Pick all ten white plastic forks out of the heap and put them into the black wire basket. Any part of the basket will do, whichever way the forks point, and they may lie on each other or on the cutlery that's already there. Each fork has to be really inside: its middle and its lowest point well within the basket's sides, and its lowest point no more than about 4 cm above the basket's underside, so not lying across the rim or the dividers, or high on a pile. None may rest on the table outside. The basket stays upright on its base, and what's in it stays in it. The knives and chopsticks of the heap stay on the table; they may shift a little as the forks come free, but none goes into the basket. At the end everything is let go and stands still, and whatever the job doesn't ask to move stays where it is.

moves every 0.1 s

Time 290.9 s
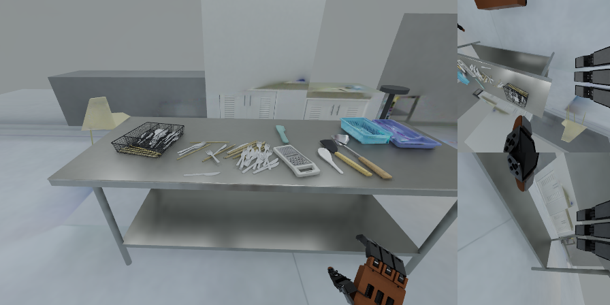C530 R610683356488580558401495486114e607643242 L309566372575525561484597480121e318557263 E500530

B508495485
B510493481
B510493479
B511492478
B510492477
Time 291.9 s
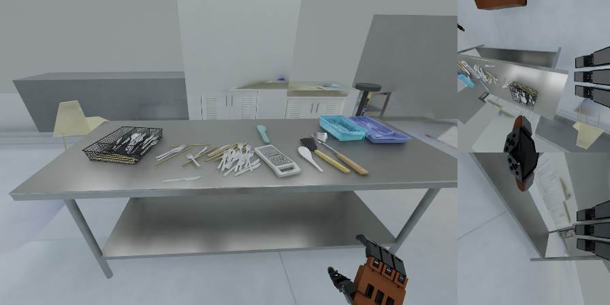C530 R608683353488580558401495486114e605643239 L307566369575525561484597480121e316558259 E500530

B510492477
B510492477
B510492477
B511493477
B511493477
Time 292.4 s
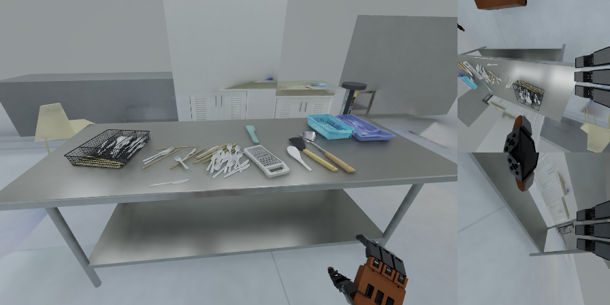C530 R611688355487580558401495485114e609648241 L311571367574525562484597480121e321562258 E500530

B511493477
B511492477
B511492477
B511492477
B511492477
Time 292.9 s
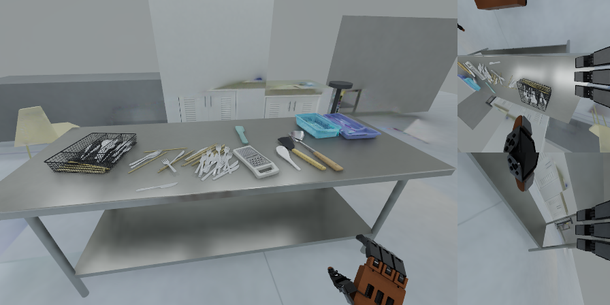C530 R614683356487580558401495486114e611643241 L314566371575525562484597480121e323558261 E500530

B510492476
B510492477
B510492477
B511493477
B511493477
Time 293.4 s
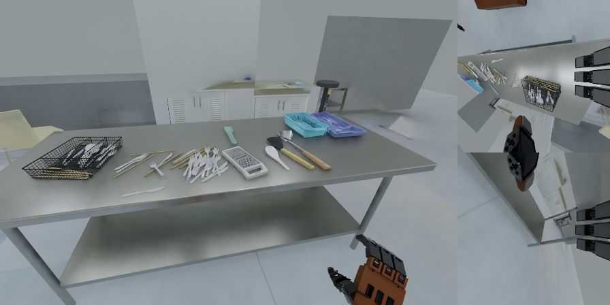C531 R612686354487580558401495485114e610647239 L311569366574525562484597480121e321561256 E500530

B511493477
B511492477
B511492476
B511492476
B511492477
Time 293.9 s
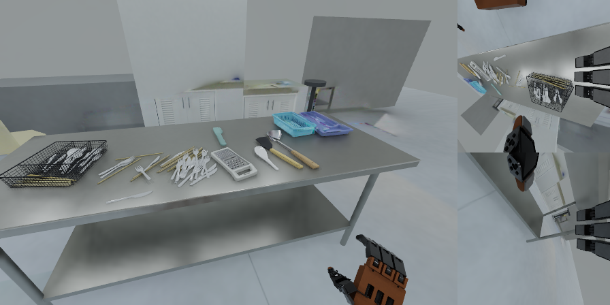C530 R610683359487580558401495486114e607643245 L309566374575525562484597480121e318557265 E500530

B511493477
B511493477
B511493477
B511492477
B511492477
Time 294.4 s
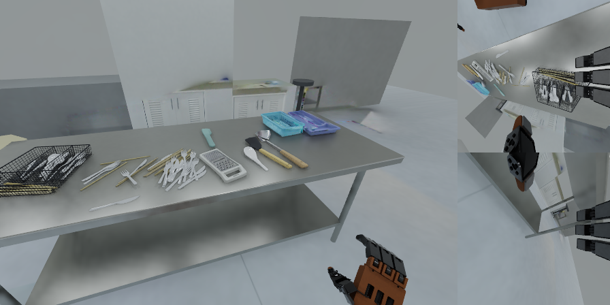C530 R609687355488580558401495486114e606647241 L309570371575525561484597480121e317561261 E500530

B511492477
B510493477
B510493477
B510493477
B511492477
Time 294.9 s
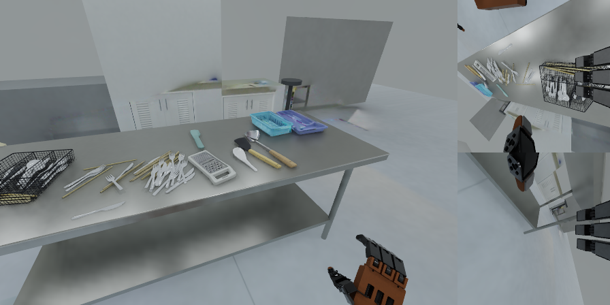C530 R613685355488580558401495486114e610645241 L313568371575525561484597480121e321559262 E500530

B511492477
B511492477
B511493477
B511493477
B511493477
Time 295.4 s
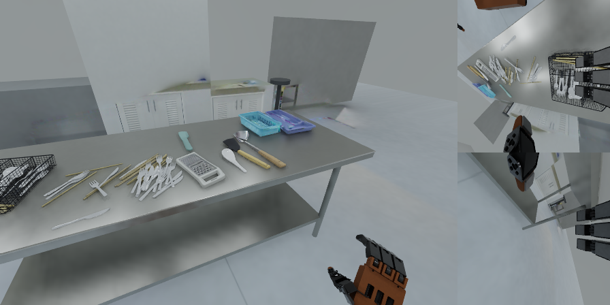C529 R609683357488580558401495486114e606643243 L309566372575525561484597480121e318557263 E500530

B511493476
B511493477
B511493477
B511492477
B511492477
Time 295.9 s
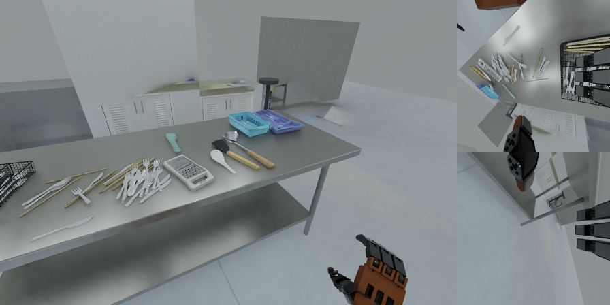C530 R610687357487580558401495485114e607647242 L309570370574525562484597480121e319561261 E500530

B511492477
B511493476
B511493476
B511493477
B511493477
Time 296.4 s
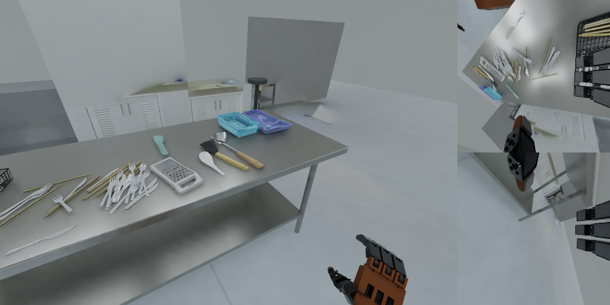C530 R613685358487580558401495486114e610645244 L312568373575525562484597480121e321559263 E500530

B511493477
B511493477
B511493477
B511493477
B509495482
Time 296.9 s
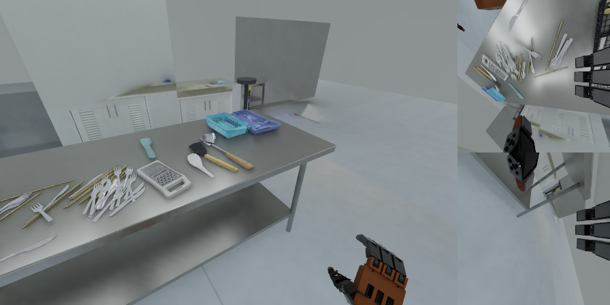C530 R613687354487580558401495485114e611647239 L312570367574525562484597480121e322561257 E500530

B506496488
B504498492
hold
hold
hold
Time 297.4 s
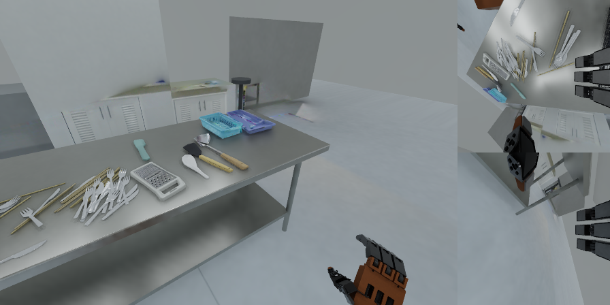C530 R611686354488580558401495486114e608646240 L311569370575525561484597480121e319561261 E502530

hold
hold
E764523
E764523
E718509
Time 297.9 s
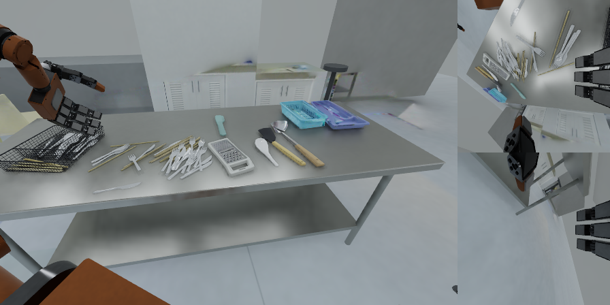C534 R648684304511580559403495525114e602644199 L376567433593525528477597488121e343558328 E526534

E648501
E577501
E520500
hold
hold
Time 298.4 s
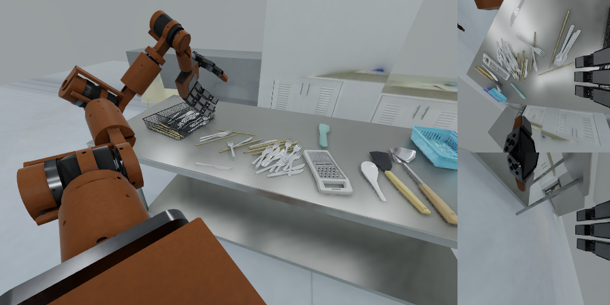C535 R657685220539580545429495571114e564646154 L489568469594525477474597501121e407559397 E553535

L499500500501500501500e500498500
L498498502502500505500e502490500
L499495505504499509500e505479501
L500494507506499514500e509470501
L504492507507500518500e515464501
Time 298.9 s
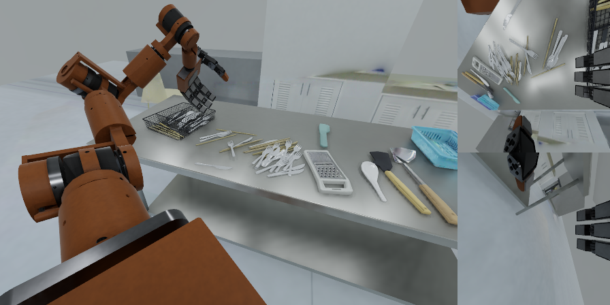C535 R657685220539580545429495570114e564646154 L488567471589542480459591507121e410550397 E553535

L512490506509501520500e523459500
L521491503510502522500e532458499
L532493499511504524500e543459498
L543497495511506524500e552464497
L553503489511508524500e560470495
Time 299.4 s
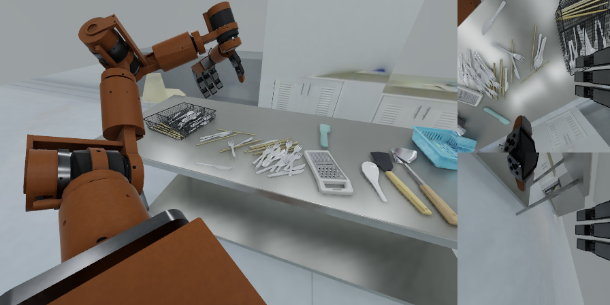C535 R657685220539580545429495571114e564645154 L505564471563577487428564526121e431530396 E553535

L560512483510510524500e565479492
L565519477509511523500e568487489
L565525472508512520500e566496487
L562530469507512518500e560503486
L554533469506511516500e554508485
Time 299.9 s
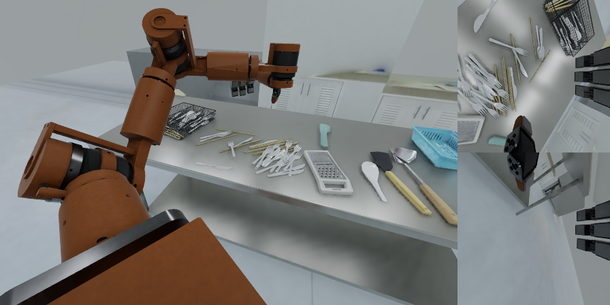C535 R657685220539580545429495571114e564646154 L538577457528595489418529550121e464526390 E553535

L543529472505510512500e542509486
L531524477503507509500e530508489
L518512486502504505500e518504492
L505503496e505501497
hold
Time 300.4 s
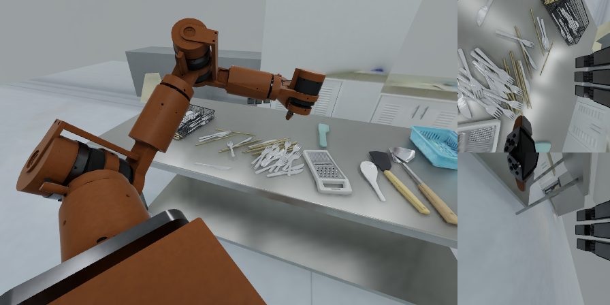C535 R657685220539580545429495571114e564646154 L551586448516598490421519559121e477530386 E553535

L498497502
L498498502
L498498503
L499498502
hold
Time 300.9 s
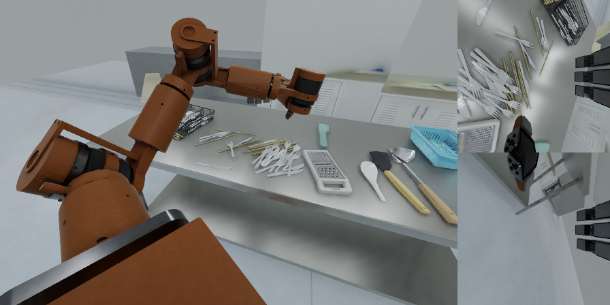C535 R657685220539580545429495571114e564646154 L550586448516598491421519559121e478530385 E553535

hold
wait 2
L499510494500499501500e507501496
L493533478500495505500e523503486
L482553462502490509500e541507474
L469559455506487512500e551512464
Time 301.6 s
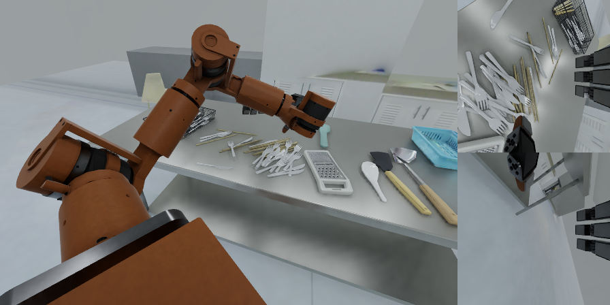C535 R657685220539580545429495571114e564646154 L545601438509599495414510550121e487531378 E553535

L462548455510487513500e550516459
L465529461512490511500e541516462
L476514476508494507500e524511475
L491504490503498503500e510504489
L499501497
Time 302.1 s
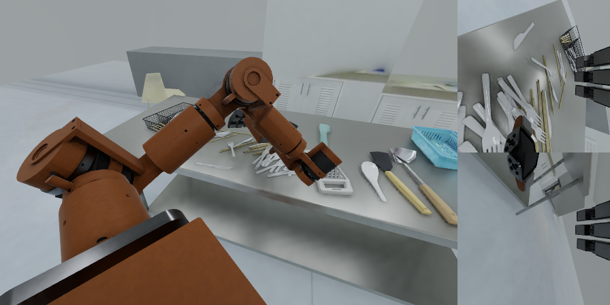C535 R657685220539580545429495571114e564646154 L532612424496600509408493539121e503537365 E553535

hold
hold
hold
L504504501500500500460
L507507502499500501460
L509509502498501501460
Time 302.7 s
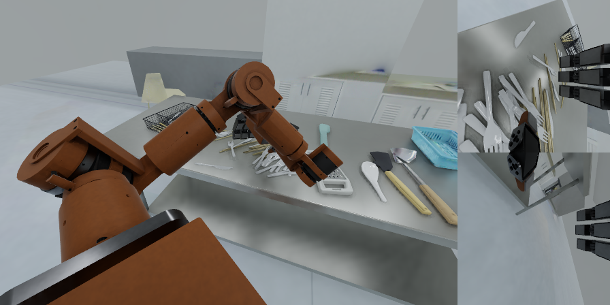C535 R657685220539580545429495571114e564646154 L533614424495600508408492539083e504538364 E553535

L509509502498501501460
L509508502
L509509502498501501485e500512506
L509509502498501501484e499512507
L508508502498501501500
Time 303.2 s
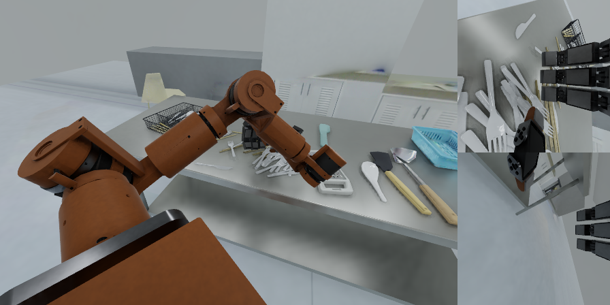C535 R657685220539580545429495571114e564646154 L539618426493600505409492541027e505544365 E553535

L508508502
L509509502499501501500
L505511501
L501512500e499513506
L500509500e497511507
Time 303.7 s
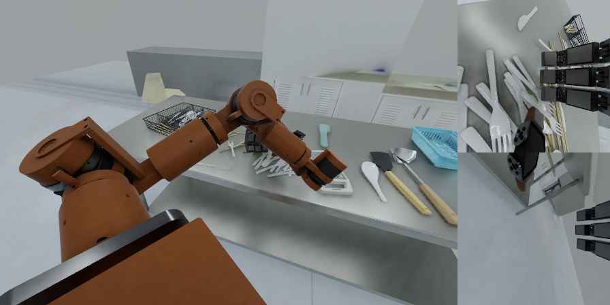C535 R657685220539580545429495571114e564646154 L542622427492600504410491542026e506549365 E553535

L500504501
L500503500500500500495
L500502500499500500495
L500501500499500500496
L500501500500500500495
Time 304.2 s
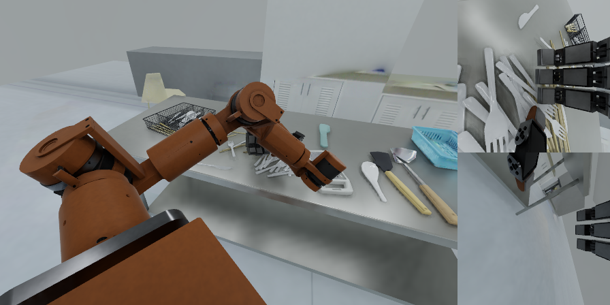C535 R657685220539580545429495571114e564646154 L542624427492600504410492542014e505550366 E553535

Le497505505
L500500500e497504506
L500498500
L500497500
L500494500
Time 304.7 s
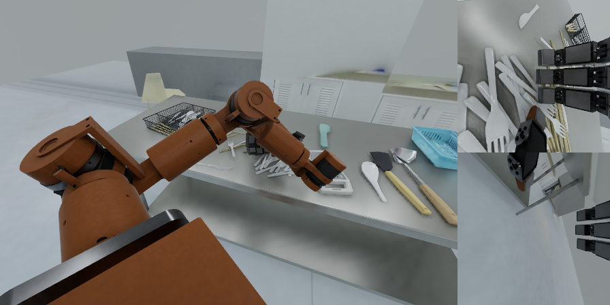C535 R657685220539580545429495571114e564646154 L542624427492600503410492542016e505551367 E553535

L500491500
L500488500
L500487500
L500486500
L500486500
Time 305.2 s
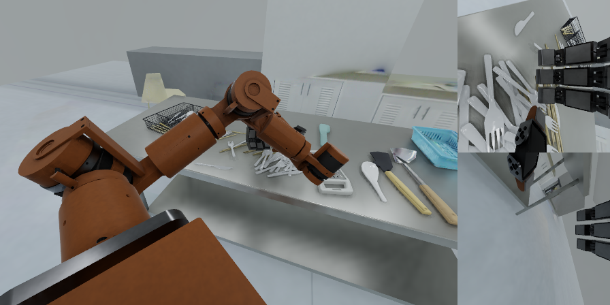C535 R657685220539580545429495571114e564646154 L542617427492600503410491542016e504546367 E553535

L500486500e494495506
L500486500e494495506
L501491500
L501497500
hold
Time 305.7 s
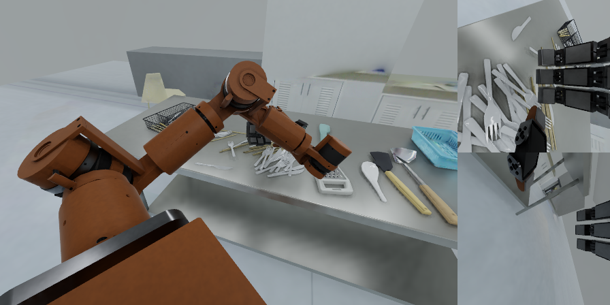C535 R657685220539580545429495571114e564646154 L542612427493600504410492542016e502543368 E553535

hold
hold
hold
hold
hold
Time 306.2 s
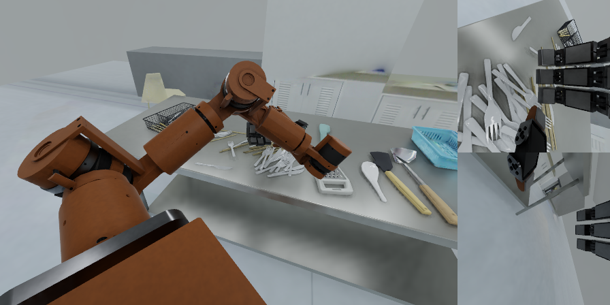C535 R657685220539580545429495571114e564646154 L542612427492600503410492542016e502543369 E553535

L488502505500495500500e499501502
L457507517499484501500e496502505
L427510525498472501500e492503509
L416508522499467500500e490504511
L425505514500470499500e491504509
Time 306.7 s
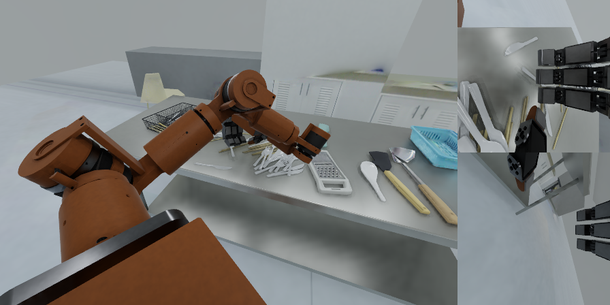C535 R657685220539580545429495571114e564646154 L516615435491600499401491509016e499544372 E553535

L452503506500480499500e494502506
L481501502500492500500e498501502
L497500500
hold
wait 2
L498506498501500500510
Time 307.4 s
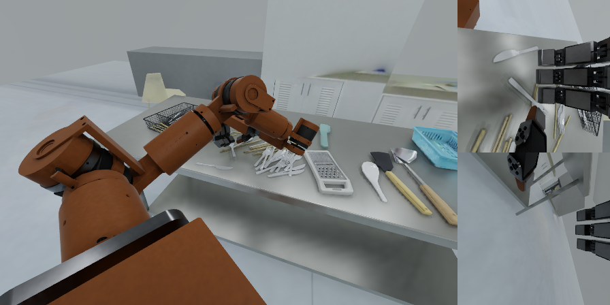C535 R657685220539580545429495571114e564646154 L503616437492600498401492491020e498545374 E553535

L496511495501499500510
L496512494501499501500
L496512495502500501500
L496513495
L496513494502499500500e506507494
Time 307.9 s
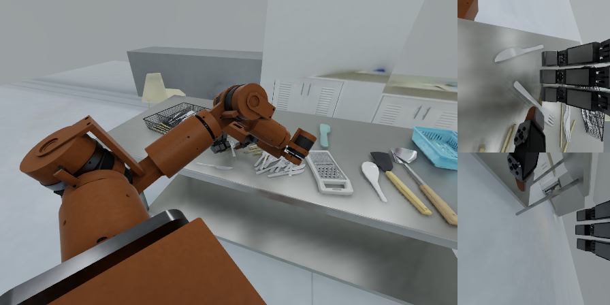C535 R657685220539580545429495571114e564646154 L501622434492600501401492489025e499550374 E553535

L497509496e507504492
L498509497
L500511499
L500509500
L500505500
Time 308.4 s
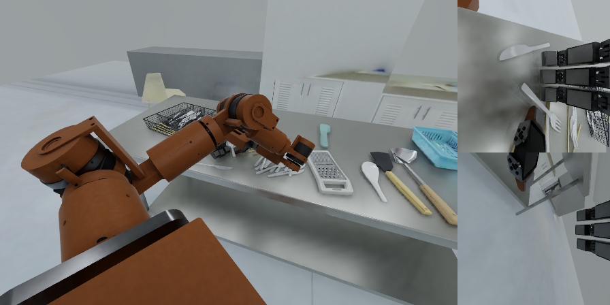C535 R657685220539580545429495571114e564646154 L501627434492600503401492489025e501553372 E553535

L500503500500500500495
L500502500500500500495
L500502499500500500496
L500502499499500500495e504499495
L500501500e504498495
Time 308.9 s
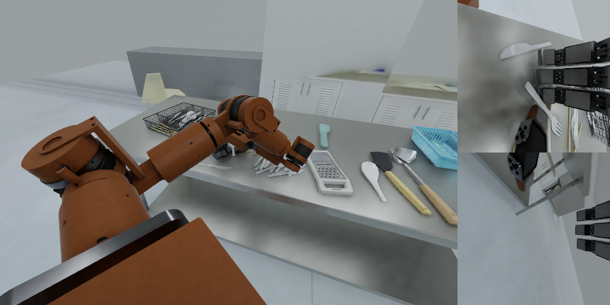C535 R657685220539580545429495571114e564646154 L501628434492600503401493489015e501553371 E553535

L499500499
L499498499
L500497500
L500494500
L500491500
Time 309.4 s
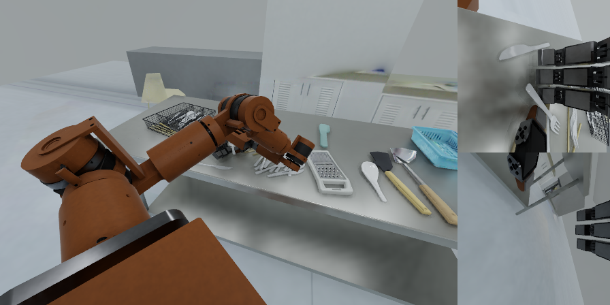C535 R657685220539580545429495571114e564646154 L501627434492600502401492489015e502552371 E553535

L500488500
L500486500
L500486501
L500486500
L500486500
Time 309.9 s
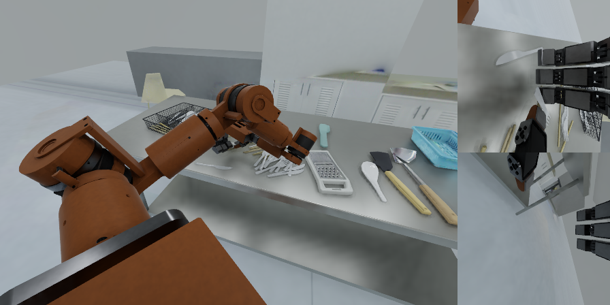C535 R657685220539580545429495571114e564646154 L501620434492600502401492489015e501546370 E553535

L500486500
L500487500
L499493500
Le503498495
Le504499495
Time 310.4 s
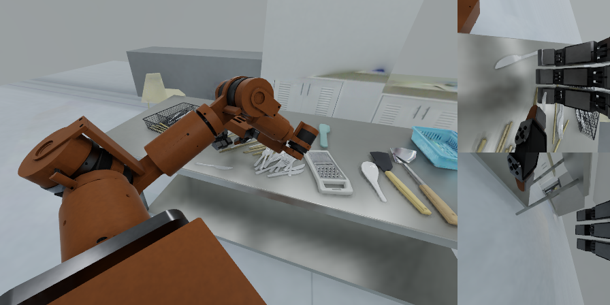C535 R657685220539580545429495571114e564646154 L501615433492600501401492489015e500542369 E553535

hold
hold
hold
L500505497
L501509493
L501511491
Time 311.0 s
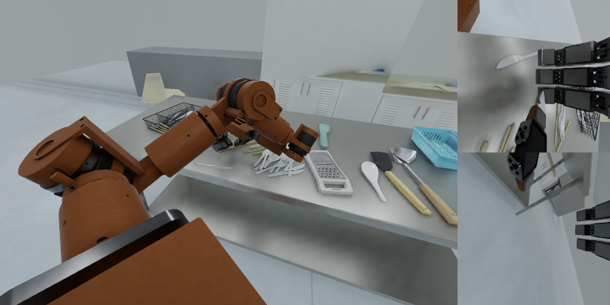C535 R657685220539580545429495571114e564646154 L501616432492600502401492489015e501542369 E553535

L500511491
L500511490
L500508493
L500508494
L500509492
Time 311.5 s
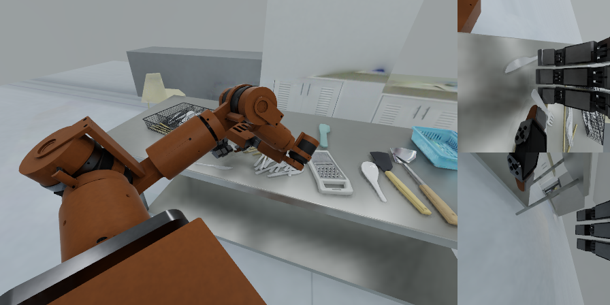C535 R657685220539580545429495571114e564646154 L501622428492600502401492489015e503546368 E553535

L501511491
L501511491
L500511491
L500507494
L500503498500500501514
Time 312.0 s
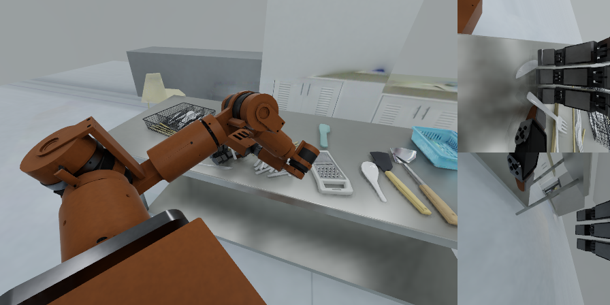C535 R657685220539580545429495571114e564646154 L501627424492600502401492489020e504549367 E553535

L500501500500500500514
hold
hold
hold
hold
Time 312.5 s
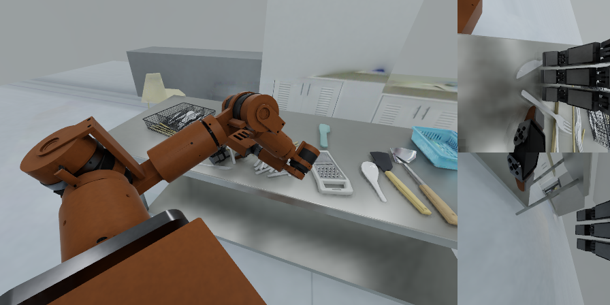C535 R657685220539580545429495571114e564646154 L501627424492600502401492489028e504549367 E553535

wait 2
L500494500
L500488500
L500491500e502492495
L500493504502499500500e503497495
L501492509
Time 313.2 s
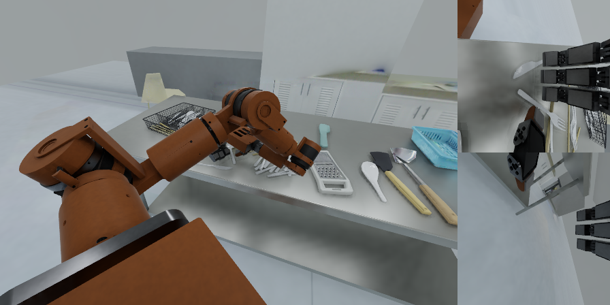C535 R657685220539580545429495571114e564646154 L501623425492600503401492488028e504546366 E553535

L501491511502499501500
L501491511503499501500
L500494507
L500494507502499500500
L501492509502498500500
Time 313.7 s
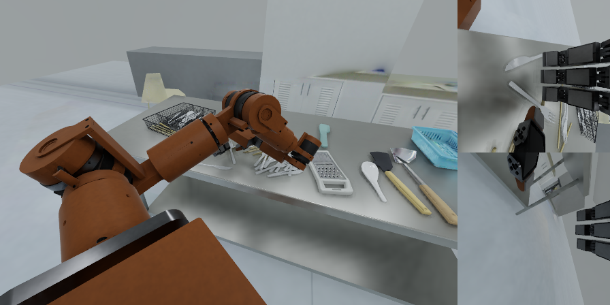C535 R657685220539580545429495571114e564646154 L502619429491599506401492486028e504547366 E553535

L501490511502498500500
L501491511503499500500
L500494507
L500498502
hold
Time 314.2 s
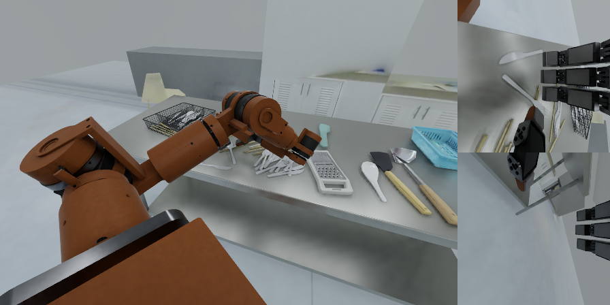C535 R657685220539580545429495571114e564646154 L502616433491599509402492484028e504548366 E553535

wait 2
L498506500500499500500
L496512499501498500500
L495513499501498500500
L494513499500498500500
L495513499501498500500
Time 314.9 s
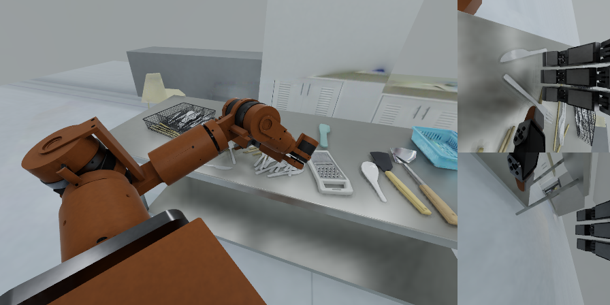C535 R657685220539580545429495571114e564646154 L500622433491599510402493481028e505553367 E553535

L496512500501498501500
L497513500
L499513500
L500509500
L500505500
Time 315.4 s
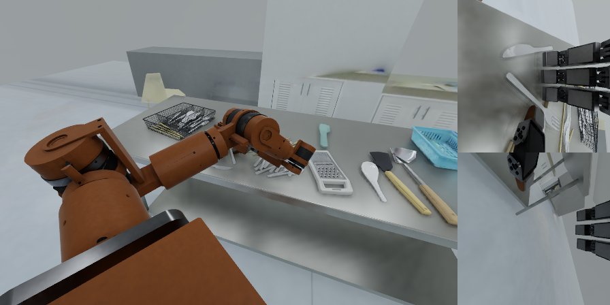C535 R657685220539580545429495571114e564646154 L499626433490599511402492480028e505559367 E553535

L500503499500500500492
L500502499500500500492
L500502500500500500496
L500502500500500500494
L500501499
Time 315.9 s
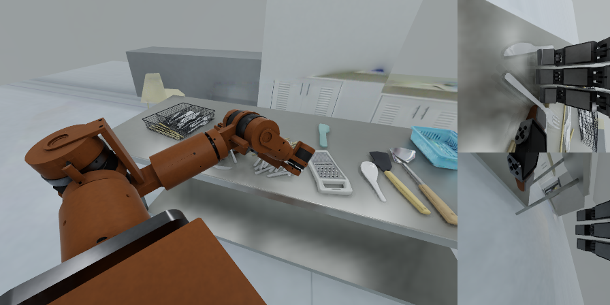C535 R657685220539580545429495571114e564646154 L499627433490599512402492480014e505560367 E553535

L500499500
L500498500
L500497500
L500494500
L500491500
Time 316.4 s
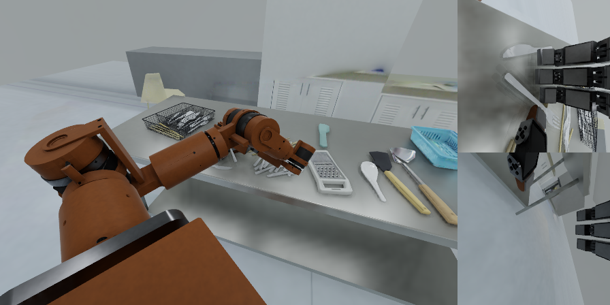C535 R657685220539580545429495571114e564646154 L499626433489599511402492480013e505558367 E553535

L500488500
L500487500
L500486500
L500486500e502485495
L500486500e501486495
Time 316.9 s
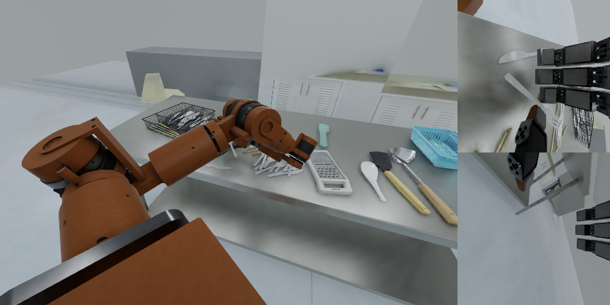C535 R657685220539580545429495571114e564646154 L499620433490599510402492479013e505552366 E553535

L500486500
L500488500
L501494500
L500498500
hold
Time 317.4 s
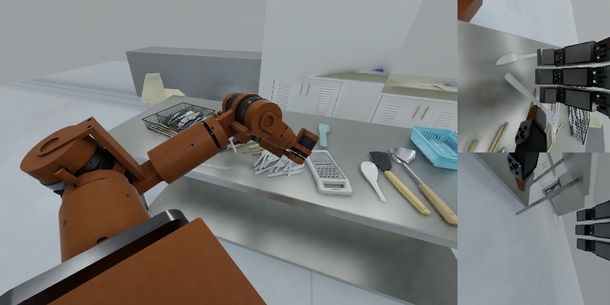C535 R657685220539580545429495571114e564646154 L499615433490599511402492480013e504548366 E553535

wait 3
L500499504499500500500e498499502
L498497513498501499500e495495506
L495494525497503498500e489490511
L492491536495504498500e483485516
L488487546493506499500e478483520
